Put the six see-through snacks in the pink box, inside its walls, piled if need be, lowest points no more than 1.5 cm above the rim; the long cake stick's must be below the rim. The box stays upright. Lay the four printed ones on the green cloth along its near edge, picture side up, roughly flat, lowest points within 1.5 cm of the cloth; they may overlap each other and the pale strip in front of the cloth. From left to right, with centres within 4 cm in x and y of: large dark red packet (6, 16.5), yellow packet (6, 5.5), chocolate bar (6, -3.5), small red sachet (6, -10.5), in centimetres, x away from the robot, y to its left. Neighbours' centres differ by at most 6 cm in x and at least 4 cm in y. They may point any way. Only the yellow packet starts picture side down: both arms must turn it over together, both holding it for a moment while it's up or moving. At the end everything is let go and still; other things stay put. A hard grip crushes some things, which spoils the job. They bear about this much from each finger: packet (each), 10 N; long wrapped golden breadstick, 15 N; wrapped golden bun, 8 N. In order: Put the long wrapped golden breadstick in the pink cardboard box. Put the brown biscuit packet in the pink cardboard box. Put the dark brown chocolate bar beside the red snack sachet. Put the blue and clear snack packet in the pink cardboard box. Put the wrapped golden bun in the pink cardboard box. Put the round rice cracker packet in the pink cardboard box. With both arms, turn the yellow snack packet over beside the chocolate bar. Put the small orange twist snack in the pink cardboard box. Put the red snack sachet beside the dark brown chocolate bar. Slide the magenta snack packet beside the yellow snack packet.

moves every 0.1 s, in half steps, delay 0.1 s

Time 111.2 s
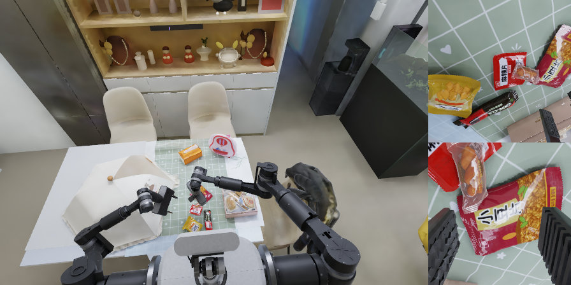C549 R463810401495598520440481578043e550726374 L430798385531593519528472592080e341762328

R493506477467504501500e478504488
R495502483476504503500e485502492
R495500489486502502500e490502495
R496500495e495500497
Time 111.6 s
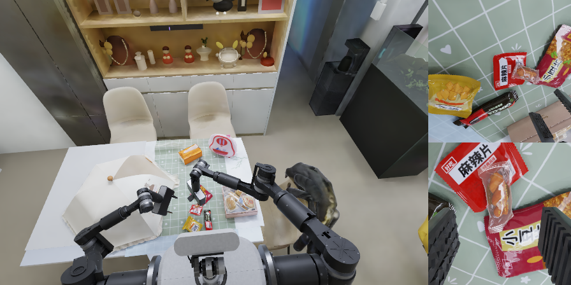C549 R462811398495600499442498582043e546727371 L430798385531593519528472592080e341762328

hold
hold
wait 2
R499518504500498500500e496510495
R501556510501490502500e489530482
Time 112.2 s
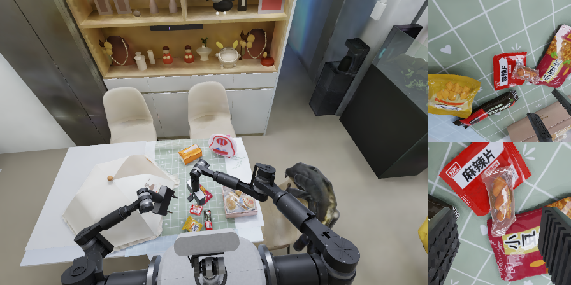C549 R462812397495600497442499581043e545728371 L430798385531593519528472592080e341762328

R504586505498482501500e482546474
R508576498498486499500e483540476
R502536491e492520488
R501510496
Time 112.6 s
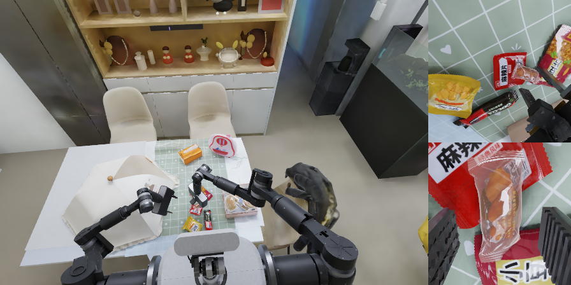C549 R463826398496600496435500576043e543734367 L430798385531593519528472592080e341762328

hold
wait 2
R498512499
R496522499
R496524499
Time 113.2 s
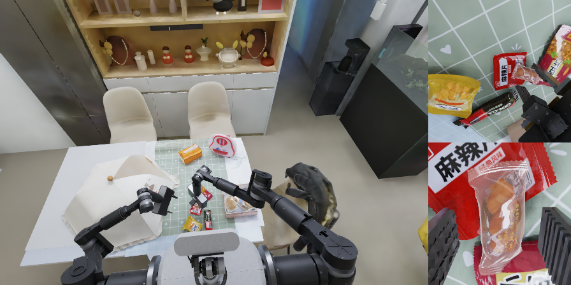C549 R463828398495600497434499575043e542735366 L430798385531593519528472592080e341762328

R498514499500500500495
R499504498500500500495
R499500498500500500495
R500500500500500500495
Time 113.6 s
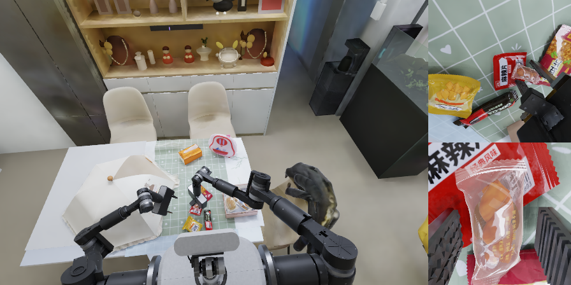C549 R462830399495600497434499575039e541735365 L430798385531593519528472592080e341762328

R500500500500500500495
R500500500500500500495
R500500500500500500495
R500500500500500500495
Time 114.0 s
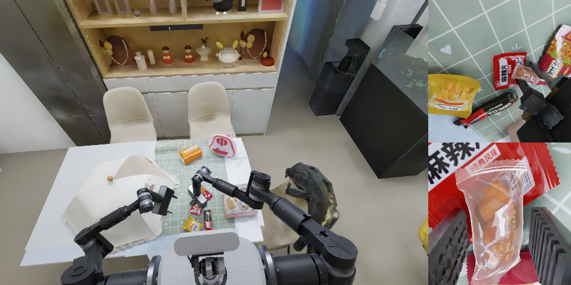C549 R462830399495600497434499575032e541735365 L430798385531593519528472592080e341762328

R500500500500500500495
R500500500500500500495
R500500500500500500495
R500500500500500500495
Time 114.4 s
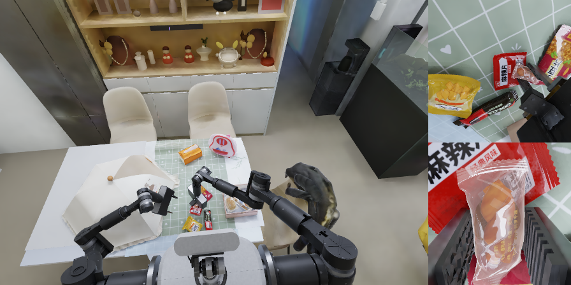C549 R462830399495600497434499575025e541735365 L430798385531593519528472592080e341762328

R500500500500500500495
R500500500500500500495
R500500500500500500495
R500500500500500500495
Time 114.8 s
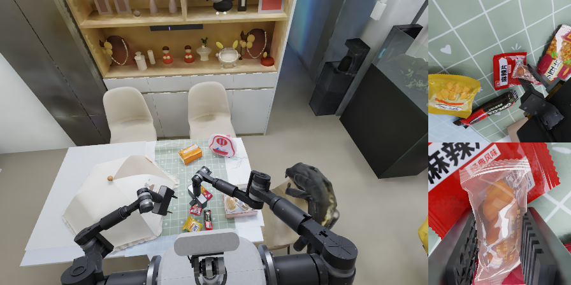C549 R462830399495600497434499575020e541735365 L430798385531593519528472592080e341762328

R500500500500500500495
hold
hold
R500460500500500500508
R500420500
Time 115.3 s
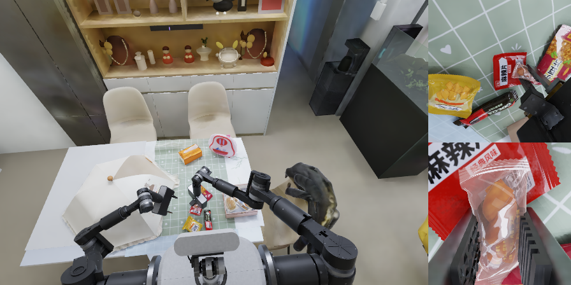C549 R462829398496600496434500575019e541735366 L430798385531593519528472592080e341762328

R510404507
R524406510
R546414514e563488536
R560420514e575492536
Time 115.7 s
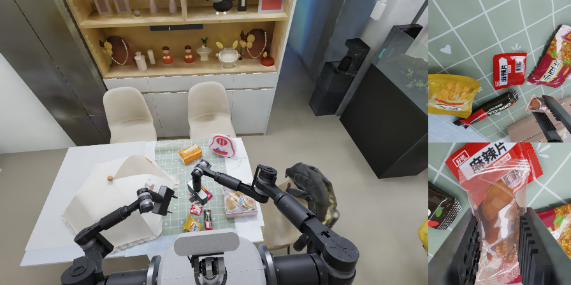C549 R465811397496600496434500575019e548730371 L430798385531593519528472592080e341762328

R541456511
R515488508
hold
hold
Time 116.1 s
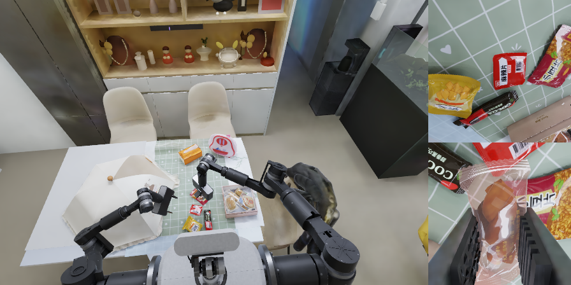C549 R472803399495600497434499575019e557729376 L430798385531593519528472592080e341762328

hold
R515502508500504500500e511502503
R553510531498514501500e550510513
R604518557498526501500e596518522
R650522571498536501500e636522523
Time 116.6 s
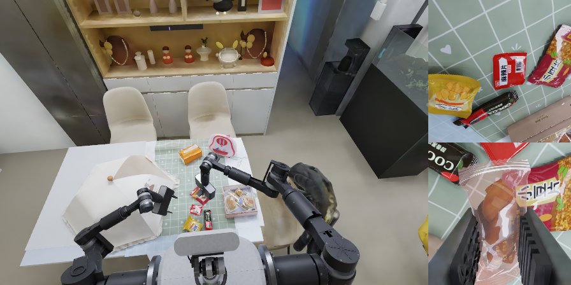C549 R478803403495600497439499579019e564730377 L430798385531593519528472592080e341762328

R681524572499540498500e661522516
R691520563499540498500e666516504
R680516546499536498500e655510495
R651510531501530496500e625504487
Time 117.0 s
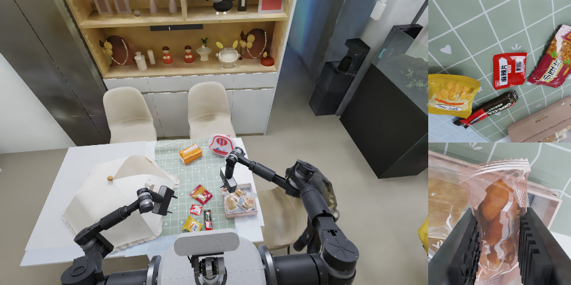C549 R512807415494600497463500593019e592734380 L430798385531593519528472592080e341762328

R596506516501518498500e578502488
R540502507500506500500e534500494
R511500501
hold
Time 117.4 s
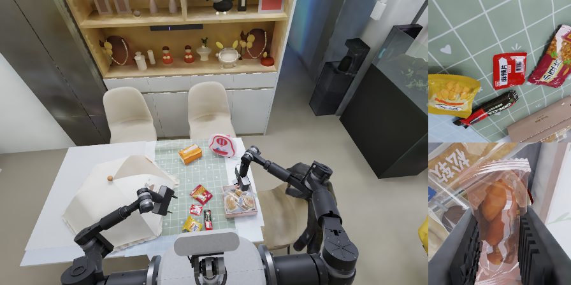C549 R529808418495600498474500597019e608734378 L430798385531593519528472592080e341762328

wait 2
R500512500
R500524500
R500530500
R500530500
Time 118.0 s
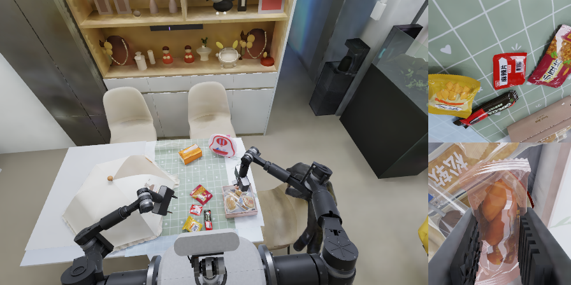C549 R529810418494600499474500597019e608735378 L430798385531593519528472592080e341762328

R499530498502500499500
R499530498
R499524498
R499512498499502498514
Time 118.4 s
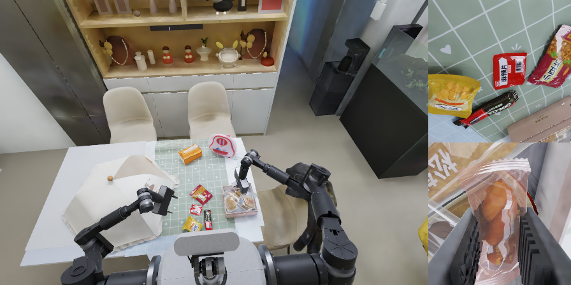C549 R529816419494600500474499597019e607738377 L430798385531593519528472592080e341762328

R499504498499500498512
hold
hold
hold
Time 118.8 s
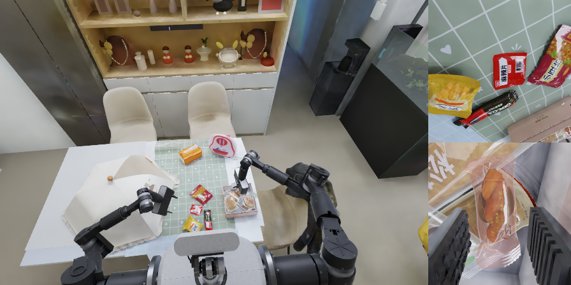C549 R528817419495600500474499597031e607738377 L430798385531593519528472592080e341762328

hold
R502466499
R504430501
R518424499
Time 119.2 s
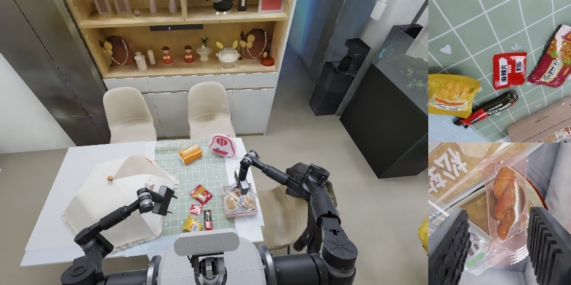C549 R529815417496600498474501597031e607737377 L430798385531593519528472592080e341762328

R530428497
R523458500
R509486504
hold
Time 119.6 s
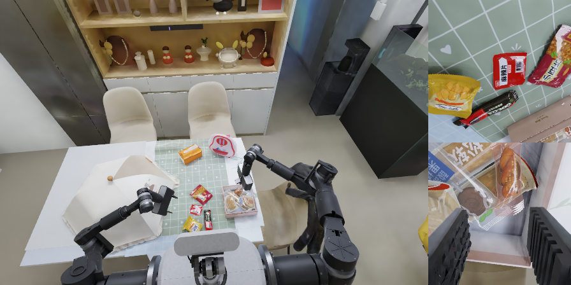C549 R533802417496600499474500596031e612731378 L430798385531593519528472592080e341762328

hold
hold
L506508505499500502500e512504505
L521522521494498508500e546514522
L545538535489496514500e589522541
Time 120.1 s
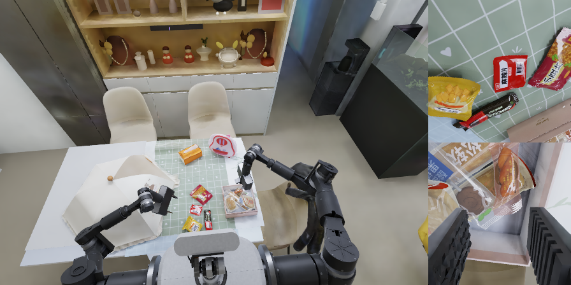C549 R533802417496600499474500596031e612731378 L430799386529594518528474592080e344763329

L571548538487496518500e627526551
L587550529483498521500e652522550
L598544513479500523500e662514542
L593532498481502522500e655506532
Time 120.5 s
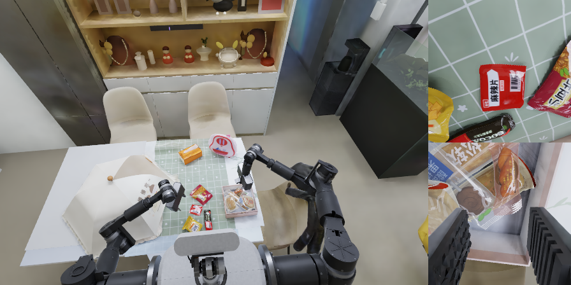C549 R533802417496600499474500596031e612731378 L442810392513599508527489596080e367767338

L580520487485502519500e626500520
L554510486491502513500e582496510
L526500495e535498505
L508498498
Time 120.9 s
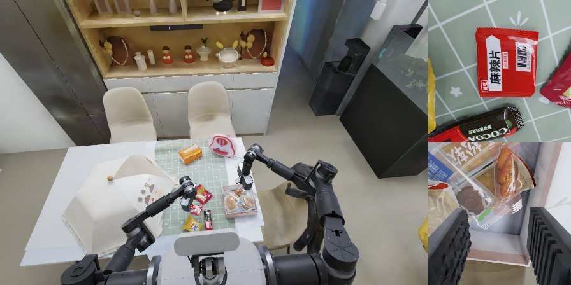C549 R533802417496600499474500596031e612731378 L455813391501600499529501596080e389768342

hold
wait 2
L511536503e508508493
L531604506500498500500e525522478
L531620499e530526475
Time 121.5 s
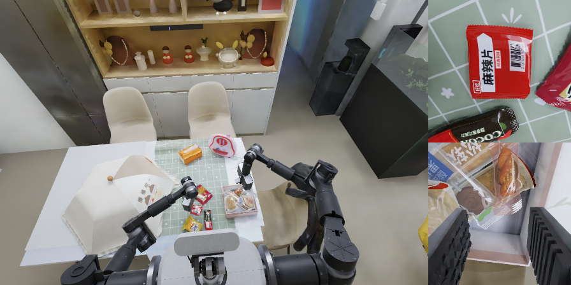C549 R533802417496600499474500596031e612731378 L457819393501600500529500596080e391768341

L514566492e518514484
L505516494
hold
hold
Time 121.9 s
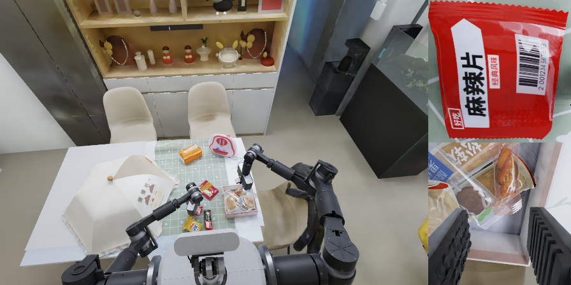C549 R533802417496600499474500596031e612731378 L459831391500600499528501596080e394771338

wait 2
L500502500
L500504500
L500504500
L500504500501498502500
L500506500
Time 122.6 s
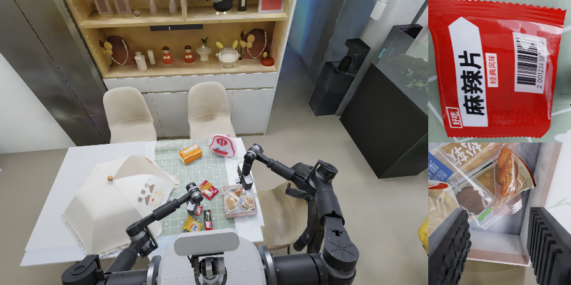C549 R533802417496600499474500596031e612731378 L460831392500600499528501596080e394771338

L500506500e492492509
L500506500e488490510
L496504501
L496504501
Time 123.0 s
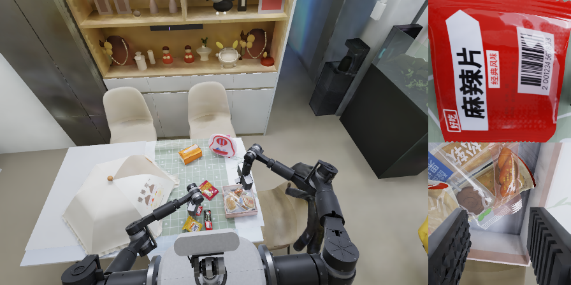C549 R533802417496600499474500596031e612731378 L460833391500600499528501596080e394770339

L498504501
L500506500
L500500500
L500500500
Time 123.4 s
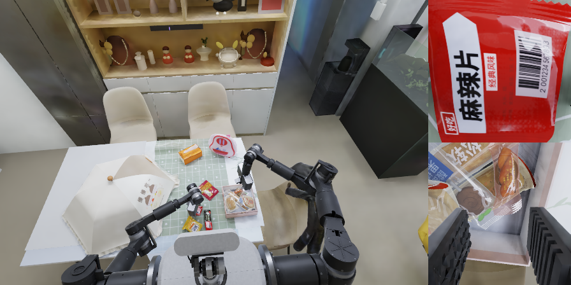C549 R533802417496600499474500596031e612731378 L460833392500600499527501596080e393770339

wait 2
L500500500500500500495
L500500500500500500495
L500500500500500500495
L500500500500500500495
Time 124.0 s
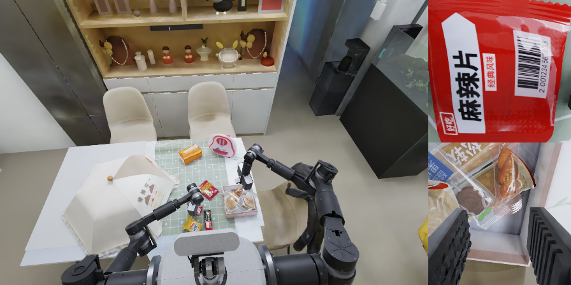C549 R533802417496600499474500596031e612731378 L460833392500600500527500596076e393770339

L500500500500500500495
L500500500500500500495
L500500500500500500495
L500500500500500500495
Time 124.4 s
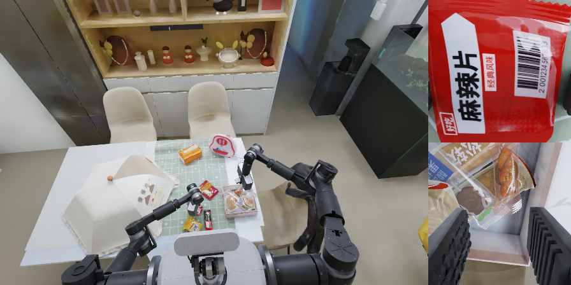C549 R533802417496600499474500596031e612731378 L460833392500600500527500596070e393770339

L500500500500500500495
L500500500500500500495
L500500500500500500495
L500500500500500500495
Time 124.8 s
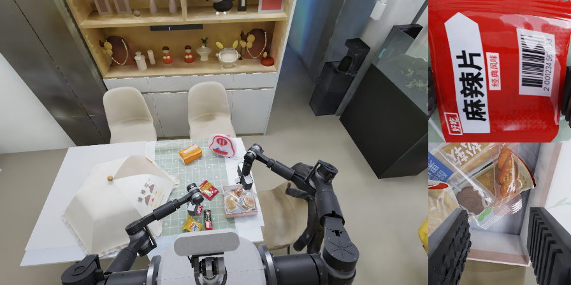C549 R533802417496600499474500596031e612731378 L460833392500600500527500596064e393770339

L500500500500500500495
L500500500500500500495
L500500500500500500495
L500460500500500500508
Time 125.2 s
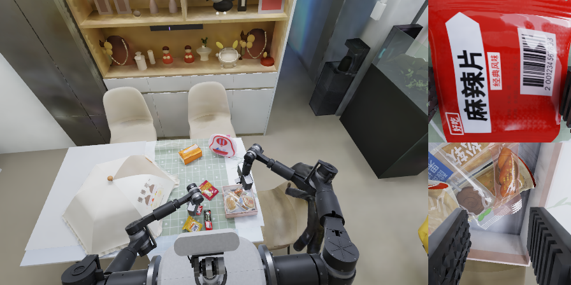C549 R533802417496600499474500596031e612731378 L460833392500600500527500596063e393770339

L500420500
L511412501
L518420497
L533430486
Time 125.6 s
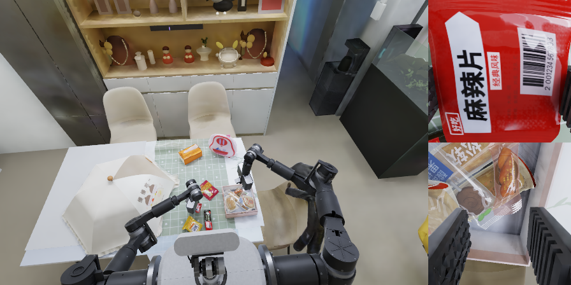C549 R533802417496600499474500596031e612731378 L460820391499600499527502596063e394767342

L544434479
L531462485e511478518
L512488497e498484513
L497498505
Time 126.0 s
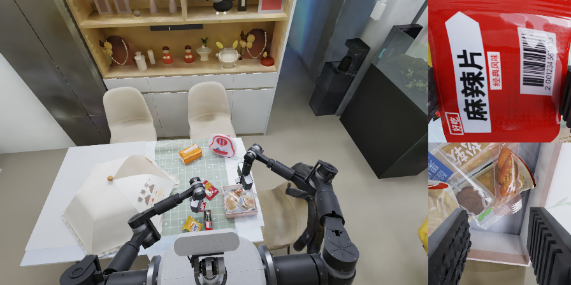C549 R533802417496600499474500596031e612731378 L467809387500600499528501596063e398763345

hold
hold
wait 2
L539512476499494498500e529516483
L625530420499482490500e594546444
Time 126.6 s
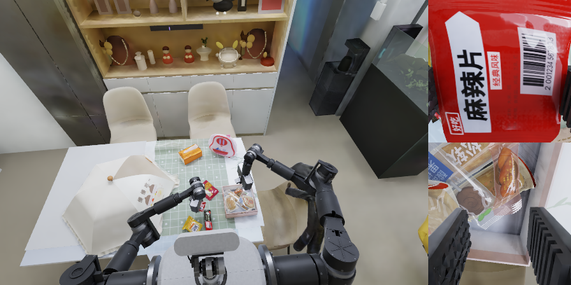C549 R533802417496600499474500596031e612731378 L467809388500600500526500597063e400764344

L689536368496476485500e642562407
L666520377494482485500e625544414
L585504434495494491500e560518456
L522500481
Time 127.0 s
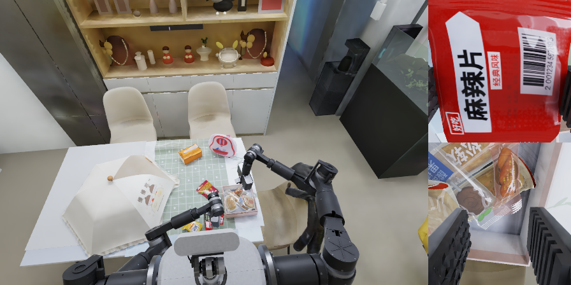C549 R533802417496600499474500596031e612731378 L496814368508600499512500599063e419771332

hold
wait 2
L500512500
L500524500
L499530498
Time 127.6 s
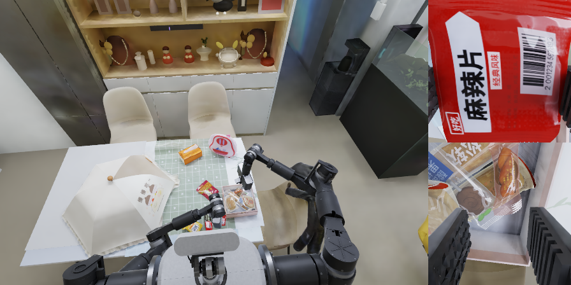C549 R533802417496600499474500596031e612731378 L497815368509600499512500599063e420772331

L499532498
L499530498
L498528499
L499528498
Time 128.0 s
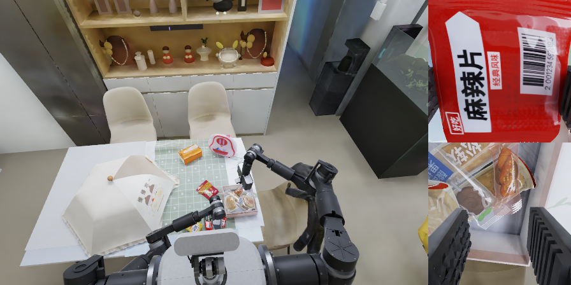C549 R533802417496600499474500596031e612731378 L498821367509600499512500599063e419774329

L499530498
L499530498
L499530498
L499530498
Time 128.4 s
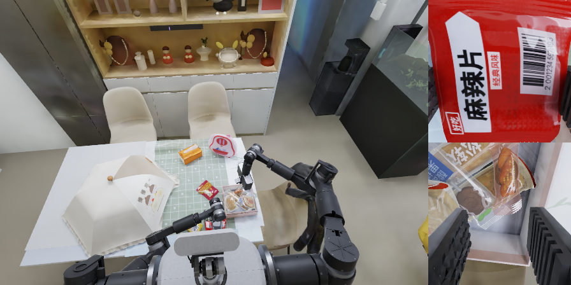C549 R533802417496600499474500596031e612731378 L498827367509600499512500599063e418775328

L498530499
L498518499498500501514
L499506498498500501512
hold
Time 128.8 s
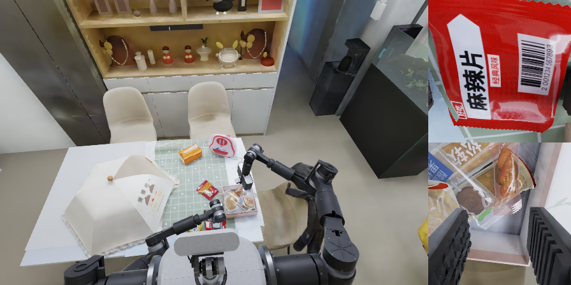C549 R533802417496600499474500596031e612731378 L497832367508600498512501599073e418776327

hold
hold
hold
L496464501
L494430502
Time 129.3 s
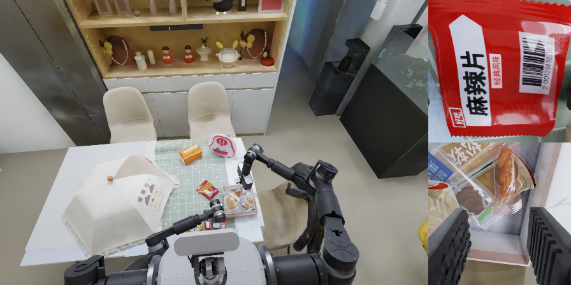C549 R533802417496600499474500596031e612731378 L497831367508600498512501599075e418776327

L497422511501500498495
L497430520501500498495
L491436534500500500495
L488442543500500500495
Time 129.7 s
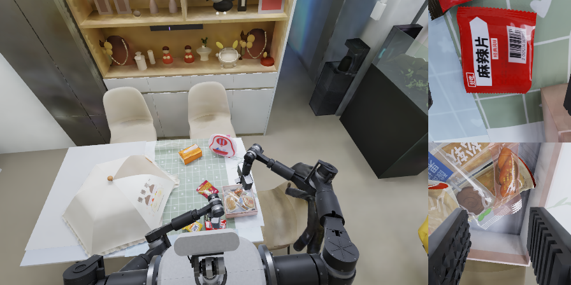C549 R533802417496600499474500596031e612731378 L495817369508600497512502599071e418772331

L494464529502500499495
L499488511502500499495
L501498502500500500495
L500500500500500500495
